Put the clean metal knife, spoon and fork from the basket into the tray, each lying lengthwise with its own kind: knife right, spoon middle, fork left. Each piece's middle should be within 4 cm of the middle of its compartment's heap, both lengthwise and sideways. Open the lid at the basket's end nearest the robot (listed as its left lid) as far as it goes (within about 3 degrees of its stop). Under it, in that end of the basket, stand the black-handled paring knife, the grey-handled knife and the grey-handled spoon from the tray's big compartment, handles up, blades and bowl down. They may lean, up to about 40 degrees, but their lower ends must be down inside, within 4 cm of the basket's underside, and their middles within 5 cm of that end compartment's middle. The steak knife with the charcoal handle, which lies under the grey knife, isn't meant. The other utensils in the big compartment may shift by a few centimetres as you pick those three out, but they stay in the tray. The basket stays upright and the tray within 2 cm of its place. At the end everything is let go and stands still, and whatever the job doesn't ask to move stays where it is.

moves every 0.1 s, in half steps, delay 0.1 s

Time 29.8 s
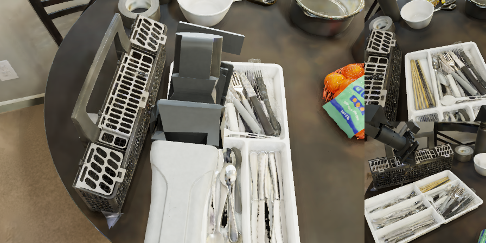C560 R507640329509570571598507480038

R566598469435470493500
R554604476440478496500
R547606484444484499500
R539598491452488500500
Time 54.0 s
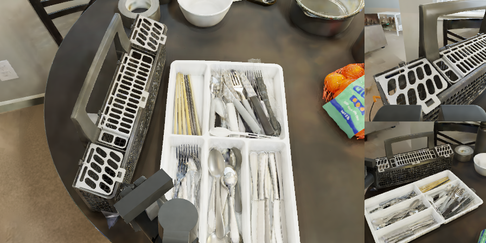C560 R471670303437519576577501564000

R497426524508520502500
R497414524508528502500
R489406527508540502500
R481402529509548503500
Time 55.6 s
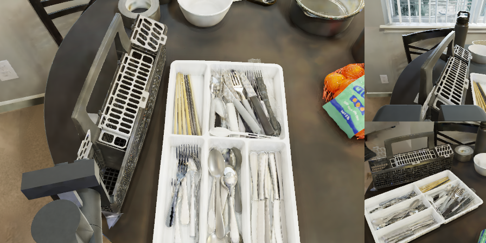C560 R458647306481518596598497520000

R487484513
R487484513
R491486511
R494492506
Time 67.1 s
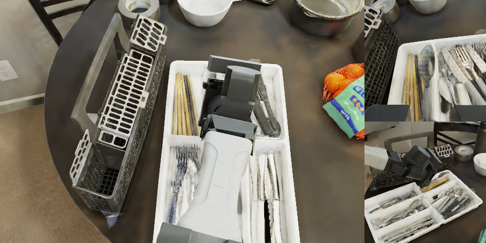C560 R513669344488562577598520498011

R497474507506500498490
R502490506
R503496505
R503496505
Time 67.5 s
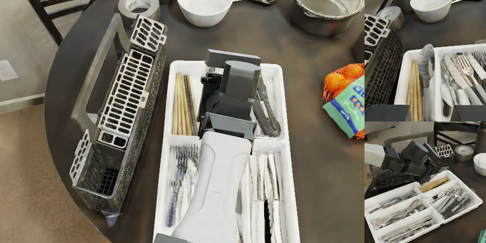C560 R513665345488560579598519500011

R503496505
R503496505
R503496505
R502500503
R503504501
R502504499
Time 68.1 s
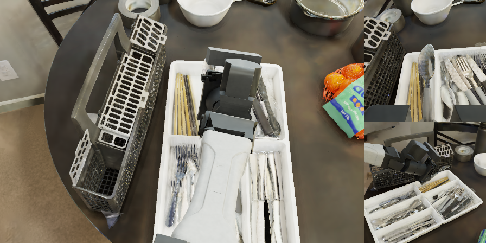C560 R513664346489559580598519500011

R502504499
R503504501
R502504499
R502504499
R502506499
R502506499
R495502496496502505490
R488500493495502511490
R472488487492506524490
R457476483490508535490
R435454474483512554490
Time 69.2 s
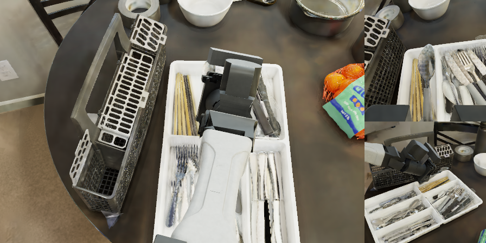C560 R511664343487563577597525496011

R417432469479516566490
R398400457475524581490
R385378449468530593490
R378354439461536600490
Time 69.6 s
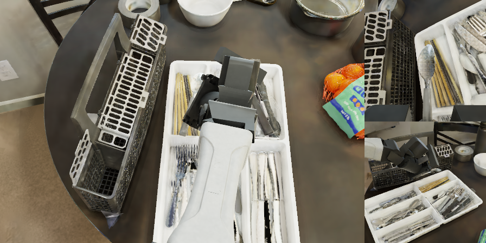C560 R500659336474571566582552476011

R379340436454540605490
R385340432444544604490
R392344430437546604490
R404370434427548601490
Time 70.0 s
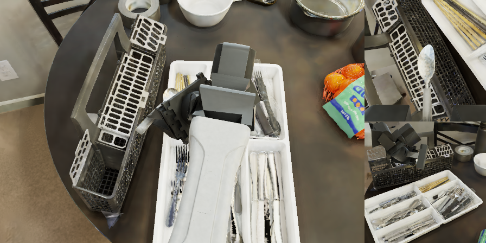C560 R483639324452571552541570441011

R412390436421548598490
R426420443416546591490
R436446444413542586490
R451478451419536573490
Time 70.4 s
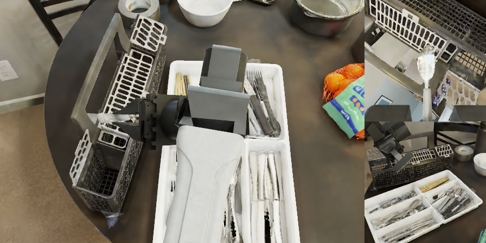C560 R471624315433563540493549413011

R460496462427530563490
R471524474446520545490
R479548483463512531490
R483574489478506517490
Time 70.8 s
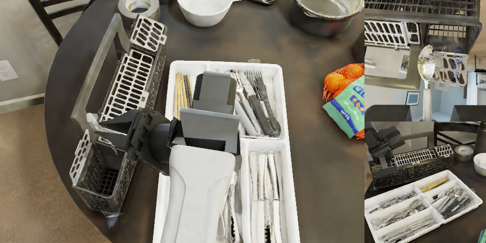C560 R467625311423555532470513405011

R487592492485502510490
R488600493489500505490
R490606492488500503490
R488604493487498502490
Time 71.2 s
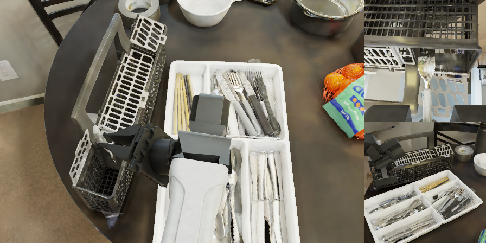C560 R466637312422553532468510406011

R490604492484498501490
R489596491487498499490
R488588489488500496490
R481576489485500488490
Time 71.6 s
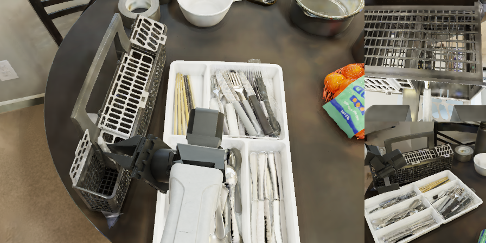C560 R465648313422554531468509406011

R475568490483498482490
R474556493484498479490
R478548495486500478490
R490534499490502485490
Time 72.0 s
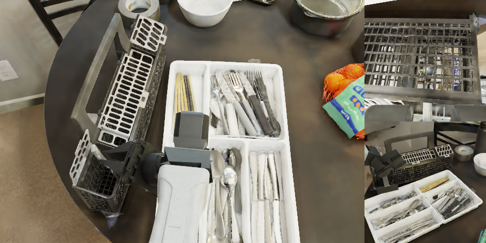C560 R461655312426562528470507405011

R497522502493502490490
R501516502495502496490
R501514502
R500512500
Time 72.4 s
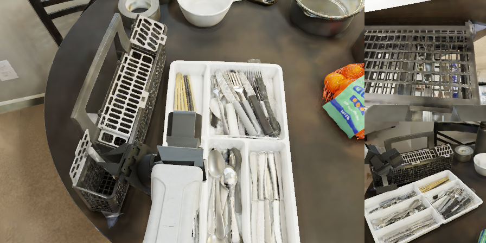C560 R460657312430566527470506405011

R498512501
R498512501
R499510498
R499504498
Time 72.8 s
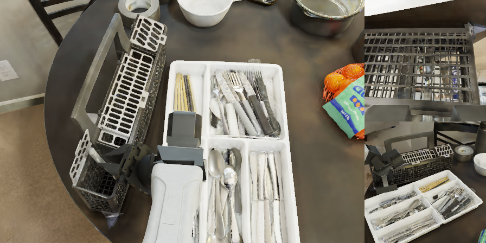C560 R460658312430566526470505405011

hold
hold
R499502498500498500517
R499500498500500500517
R499500498500500500515
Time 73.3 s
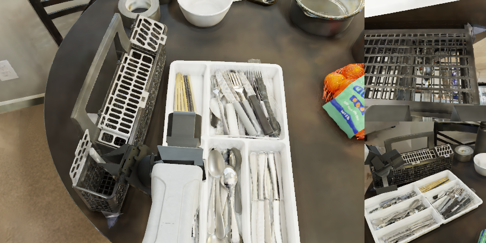C560 R460658312430566526470505405021

hold
hold
hold
hold
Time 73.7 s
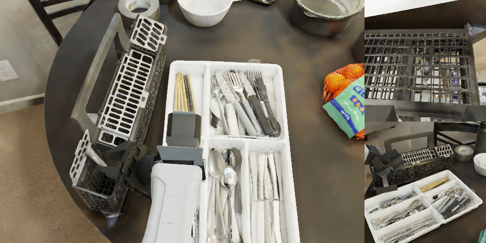C560 R460658312430566526470505405026

hold
R511496498
R522490497
R546476494
R567460496508500497500
R573458509527490490500
R565464515541480482500
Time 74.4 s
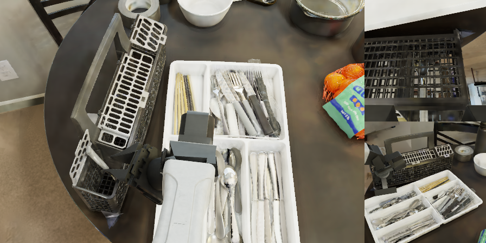C560 R466656310431568523469501405026

R555484526558462469500
R554508531566452459500
R567530540578440444500
R579540544585434432500
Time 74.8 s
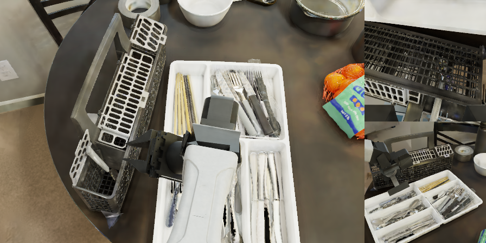C560 R474653315435569531487531406026

R596544551590428422500
R607546554588424415500
R620550558583422412500
R628552559580422407500
